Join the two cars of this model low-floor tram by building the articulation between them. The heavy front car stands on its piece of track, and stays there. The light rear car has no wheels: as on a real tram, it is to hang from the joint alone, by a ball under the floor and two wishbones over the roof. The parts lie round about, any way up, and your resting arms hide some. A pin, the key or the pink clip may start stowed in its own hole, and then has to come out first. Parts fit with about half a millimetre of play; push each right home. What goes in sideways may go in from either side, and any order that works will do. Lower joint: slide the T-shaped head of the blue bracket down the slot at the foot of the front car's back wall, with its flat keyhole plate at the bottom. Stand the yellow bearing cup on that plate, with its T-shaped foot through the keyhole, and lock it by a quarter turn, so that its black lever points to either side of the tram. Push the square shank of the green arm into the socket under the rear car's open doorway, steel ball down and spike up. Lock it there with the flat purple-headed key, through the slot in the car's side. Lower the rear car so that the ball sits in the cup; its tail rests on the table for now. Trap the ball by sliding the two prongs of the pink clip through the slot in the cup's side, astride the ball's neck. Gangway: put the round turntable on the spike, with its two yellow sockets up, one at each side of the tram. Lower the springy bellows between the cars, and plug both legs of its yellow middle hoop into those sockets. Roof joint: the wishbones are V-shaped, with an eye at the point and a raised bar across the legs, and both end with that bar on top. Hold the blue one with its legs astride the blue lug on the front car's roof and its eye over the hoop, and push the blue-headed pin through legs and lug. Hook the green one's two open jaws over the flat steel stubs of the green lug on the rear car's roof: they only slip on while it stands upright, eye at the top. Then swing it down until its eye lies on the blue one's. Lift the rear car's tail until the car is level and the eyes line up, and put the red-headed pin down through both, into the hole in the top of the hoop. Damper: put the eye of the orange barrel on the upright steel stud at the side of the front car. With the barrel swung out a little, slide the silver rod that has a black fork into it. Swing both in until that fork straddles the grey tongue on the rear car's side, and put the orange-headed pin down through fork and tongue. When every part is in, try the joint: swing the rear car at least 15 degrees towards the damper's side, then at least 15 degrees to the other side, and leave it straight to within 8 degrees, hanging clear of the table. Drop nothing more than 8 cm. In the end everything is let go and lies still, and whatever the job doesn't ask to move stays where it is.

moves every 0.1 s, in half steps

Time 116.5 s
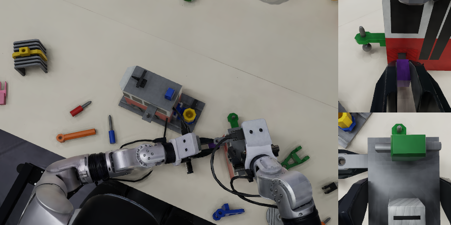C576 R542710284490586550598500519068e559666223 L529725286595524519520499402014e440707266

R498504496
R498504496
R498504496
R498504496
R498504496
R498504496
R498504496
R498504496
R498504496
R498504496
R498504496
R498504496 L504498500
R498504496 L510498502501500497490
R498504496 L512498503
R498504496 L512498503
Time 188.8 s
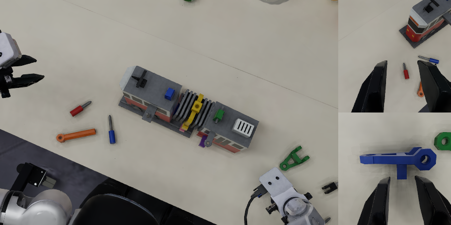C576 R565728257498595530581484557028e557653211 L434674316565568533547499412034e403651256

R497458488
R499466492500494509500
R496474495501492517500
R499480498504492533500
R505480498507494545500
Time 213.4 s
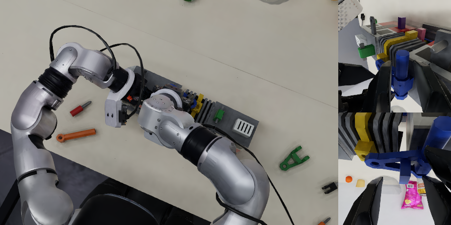C576 R505694310529583547410506544044e526641258 L494698302570565470441576527024e433672290

L470476511
L468474512
L468484507492494501500
L467490504487488506500
L460496502478474510500
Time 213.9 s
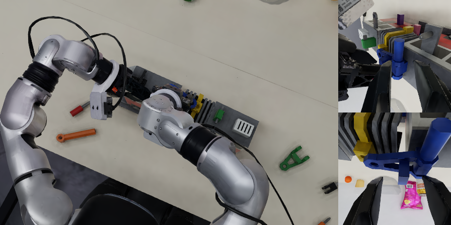C576 R505694310529583547410506544044e526641259 L486693305570565471438576521024e429666289

L459496501470464511500
L454492505460450513500
L452490506454444516500
L453484512452438519500
L454482516452436519500
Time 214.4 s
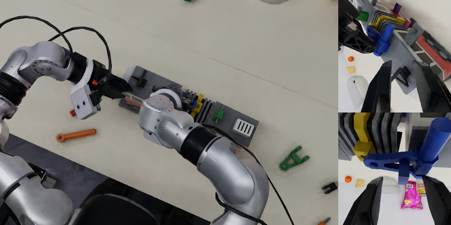C576 R505694310529583547410506544044e526641259 L476690307572567482431569480024e417659282

L461476520453434518500
L458472525455432517500
L457470526456430515500
L453472527457428512500
R498484496 L448474525458426510500
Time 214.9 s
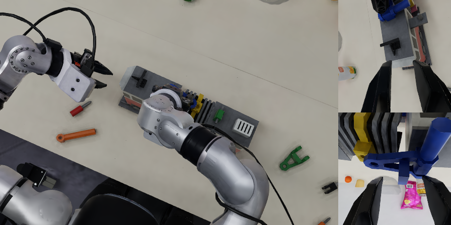C576 R504694310529583547410506544044e526641258 L466681313569572499452546425024e411652273

R495468493 L444472522461426506500
R493458488 L436476517462426499500
R494458485 L428480514463424495500
R506456478499502507500 L421484509465426489500
R515456469499506513500 L419488505466426487500
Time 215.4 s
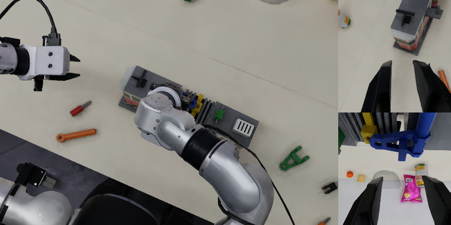C576 R505684308527583548411503545044e528637254 L452675317566572519503523403024e407648264

R549468452499510518500 L417494499469432483500
R573484442498512521500 L420498496470438481500
R601512432496512517500 L426504495474450481500
R611534429494510511500 L430508496475456483500
R621554432493510505500 L455508498483472490500
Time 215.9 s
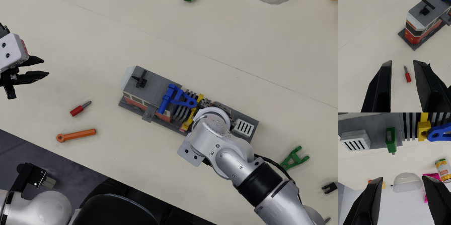C576 R526682296522587545418491557044e546636239 L437672316566568533543502410024e405647255

R625562436494510501500 L475508498489486496500
R625570441492510501500 L491510500496496500500
R624574443491512500500 L491508500
R623580448488514499500 L492508501
R621584451488516499500 L494506501
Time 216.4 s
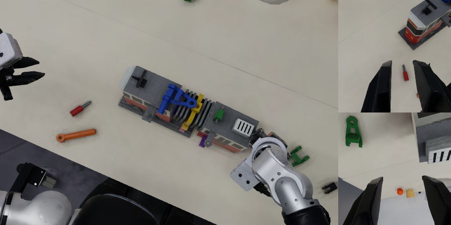C576 R554697284525589538426492567044e555644223 L435673316566567533546499411024e405646254

R612586457487520499500e515538485 L495506502
R603586461485524500500e512538501 L496504502
R576576475485526500500
R561562489488526499500
R541562495491520500500
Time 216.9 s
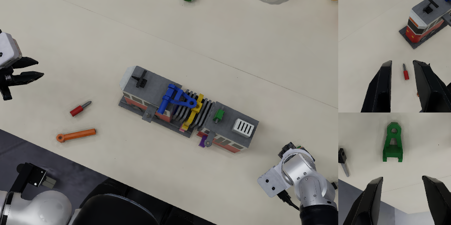C576 R573715277530593523440500580044e557651225 L435673316565568534547499412024e405646254

R533560496492516501500
R515538500496508502500
R507518497
R502506495
R499506494
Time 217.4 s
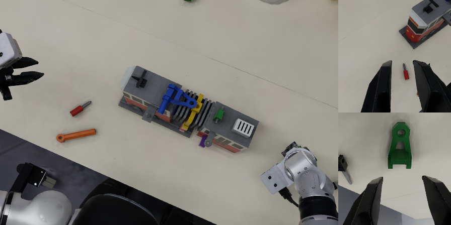C576 R576720278531593520443502582044e557654228 L435673316565568534547499411024e405646255

R499506494
R497508493
R498506495
R497504497
hold
